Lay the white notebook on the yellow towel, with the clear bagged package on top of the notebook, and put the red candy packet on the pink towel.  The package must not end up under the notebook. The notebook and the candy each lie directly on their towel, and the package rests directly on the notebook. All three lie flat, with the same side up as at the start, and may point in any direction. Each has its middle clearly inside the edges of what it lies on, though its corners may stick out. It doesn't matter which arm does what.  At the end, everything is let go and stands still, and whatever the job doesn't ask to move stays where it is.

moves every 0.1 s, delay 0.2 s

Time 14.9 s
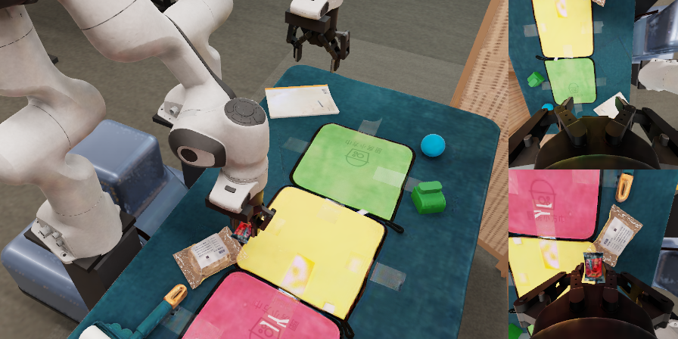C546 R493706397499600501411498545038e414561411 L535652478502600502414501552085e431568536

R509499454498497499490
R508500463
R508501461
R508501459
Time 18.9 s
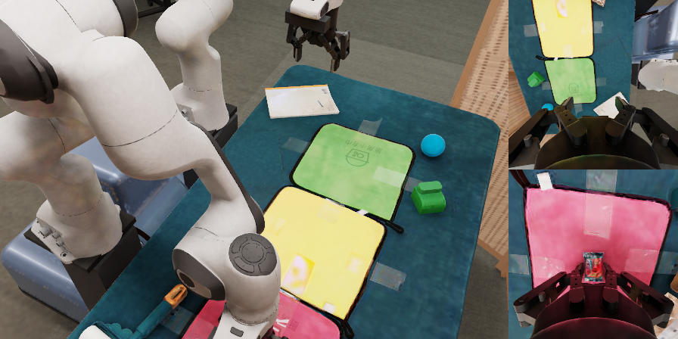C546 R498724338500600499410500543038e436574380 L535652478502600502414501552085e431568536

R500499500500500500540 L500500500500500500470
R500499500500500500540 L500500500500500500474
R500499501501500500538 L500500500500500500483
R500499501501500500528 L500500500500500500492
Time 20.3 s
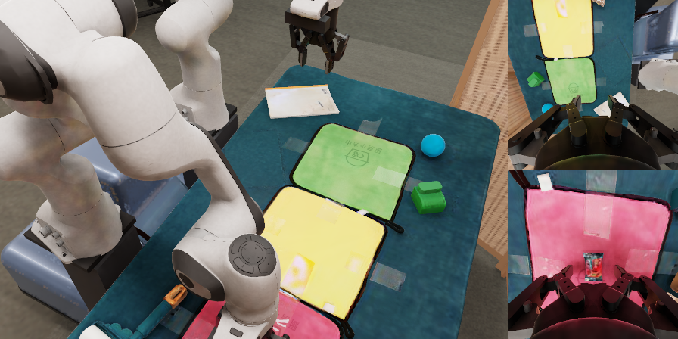C546 R498724338500600499410500544084e436574379 L535652478502600502414501552055e431568536

R500497501
R500490500
R500482500
R501469505 L498503503500497501500
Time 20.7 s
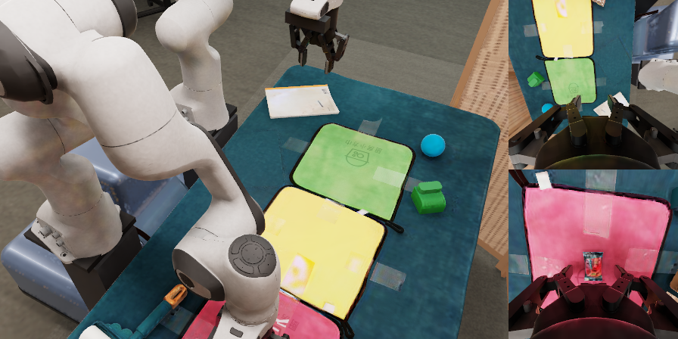C546 R498724339500600500410500544084e436574380 L535652478502600502414501552055e431568536

R502458511 L497505505500494501500
R503451525499501499500 L493511511500486503500
R503448538498502499500 L489517517499480504500
R502454555498504500500 L485524525499473506500
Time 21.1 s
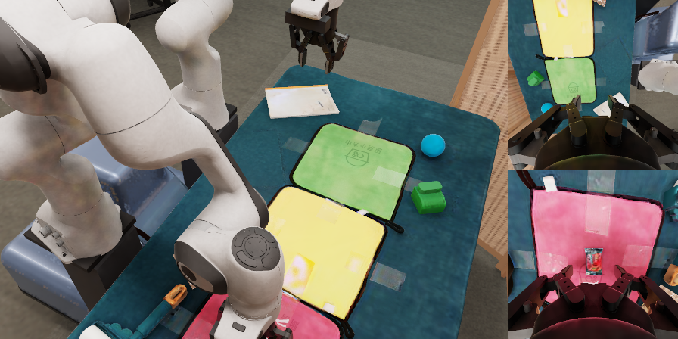C546 R499718340499600501410499544084e433572383 L535653478502600502413500550055e431568535

R501460567498505500500 L481528529499468507500
R502471576498506500500 L478530532500464508500
R502479578498507500500 L476531533500461508500
R501486578498507500500 L474531533501460508500
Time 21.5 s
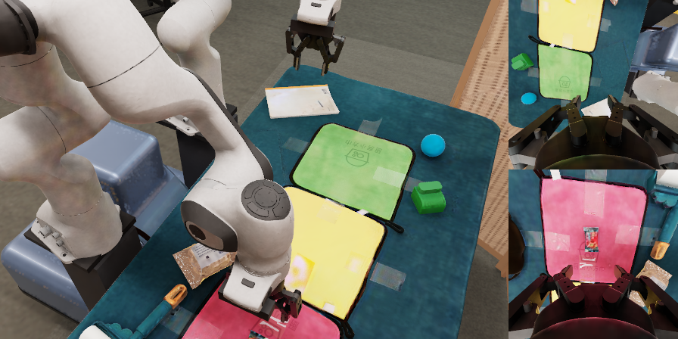C546 R503706354500600501411499545084e427566393 L533659485496600503404495526055e430568533

R502490577499508500500 L473531533502460508500
R502492575499508500500 L473531533504460508500
R504493574498508500500 L474531533505459508500
R504493574498508499500 L474531532506459509500
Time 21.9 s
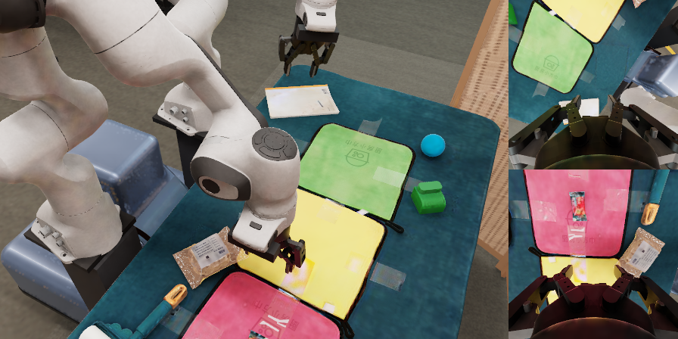C546 R506703378500600501413499549084e423563402 L527669495486599501402487487055e427568530

R505493574498508499500 L475531532506459509500
R506493573498508499500 L476532531507460509500
R506493573498508499500 L476533531508460509500
R508493572498508499500 L478534530510460510500
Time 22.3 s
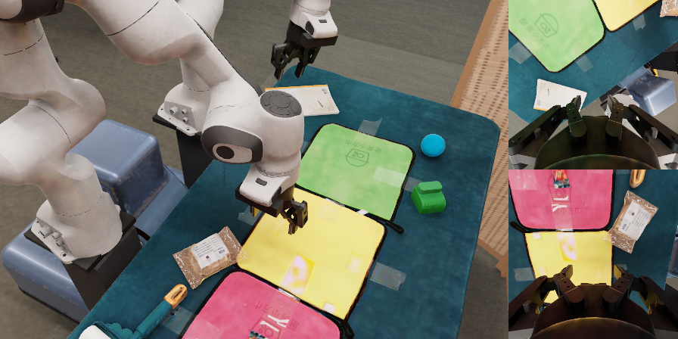C546 R509702402499600501415499553084e422563408 L521678505478597500417481448055e426568525

R511493572498507500500 L479535530511461510500
R514493572498507500500 L481536530512461510500
R516496572498507500500 L482537531512462510500
R517497572499507500500 L482537533514462510500
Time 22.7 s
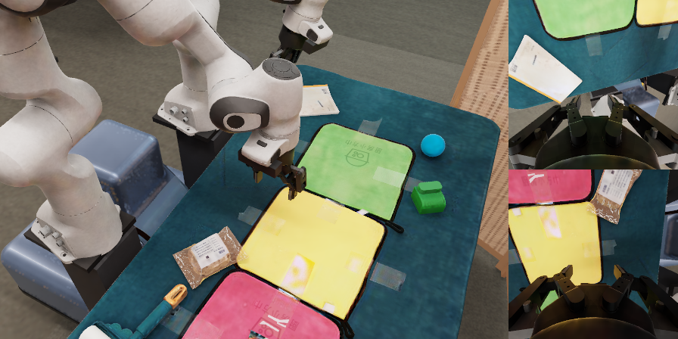C546 R511700425500600501418499558084e423563412 L514686515469595498446480419055e429567519

R517498572499507500500 L482537534515463510500
R517498565499506500500 L483534532515467510500
R516498559498506500500 L485531529514471510500
R514499544498505500500 L488525522511478508500
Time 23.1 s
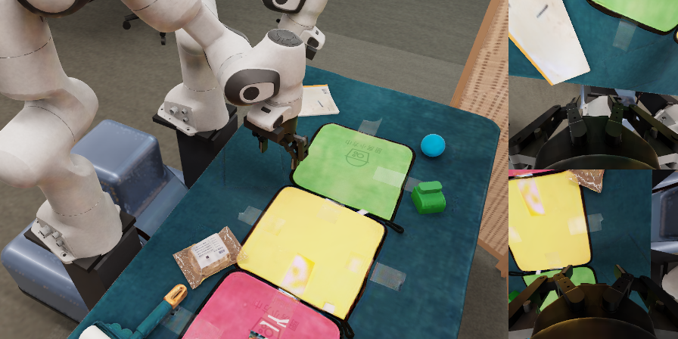C546 R514698448500600501421500562084e427564414 L508696524461592495482488402055e438564514

R513500532498504500500 L492520517509483506500
R510502517498503500500 L496513511506490504500
R508503507498503500500 L499508507504495502500
R506503501498502500500 L501505505503498501500
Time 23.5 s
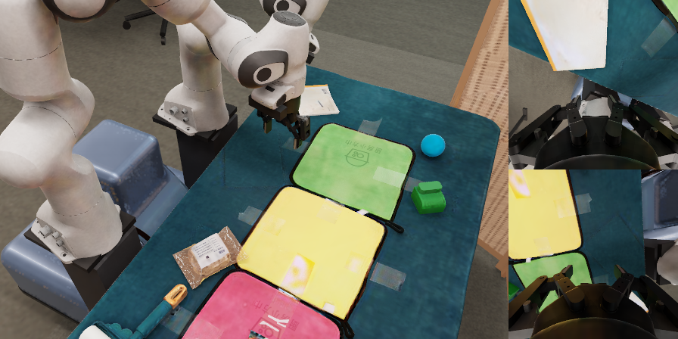C546 R517697462500600501423499564084e432566416 L504702530456589494506497400055e448561514

R505502499498502499500 L503503504
R504502499498502499500 L503502505
R504501498498502499500 L502502505
R504501499 L502502504
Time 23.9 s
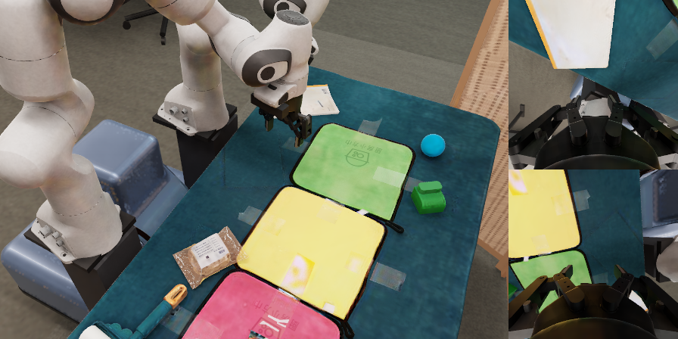C546 R518697463499600502424498565084e434567416 L504703530455589494509498400055e451561514

R503501499 L501502502
R502501500
hold
hold
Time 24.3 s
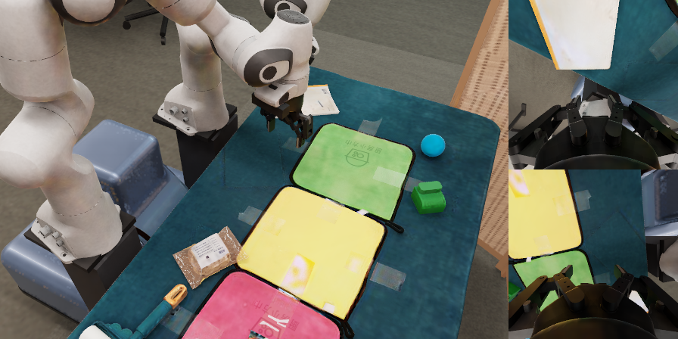C546 R519697463500600500425500566084e434567416 L504703531455589496509500400055e452561514

hold
hold
hold
L500507500
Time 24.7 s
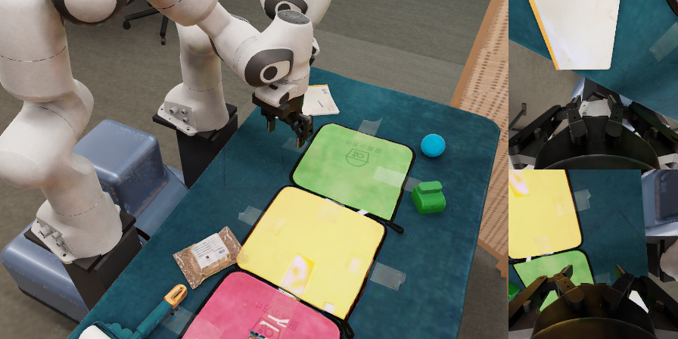C546 R519698463500600500425500566084e435567416 L504704531454589496509500400055e453560514

L500514501
L499529501
L496541501
L495547500
L494548499
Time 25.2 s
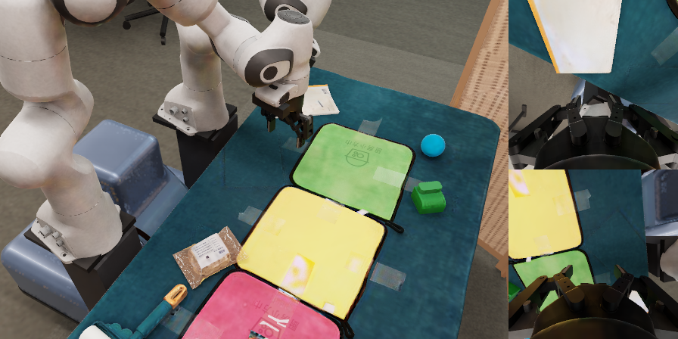C546 R519698463500600500425500566084e435567416 L506707532456590497509500400055e458560516

L496541498499499503500
L498533498
L501524499
L503517500
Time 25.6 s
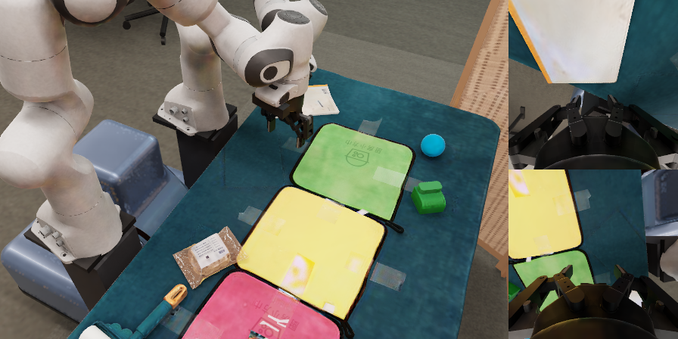C546 R519698463500600500425500566084e435567416 L504720532456590496509500400055e474561521

L503511501
L503507501
L505503502
L507502502
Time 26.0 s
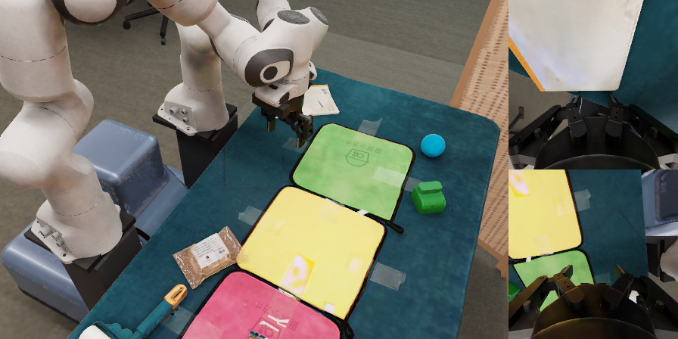C546 R519698463500600500425500566084e435567416 L505725531454589496509500400055e483563524

L511501500500497500500
L515501498500495500500
L519501494500492500500
L518501489499489500500
L516502485499487501500
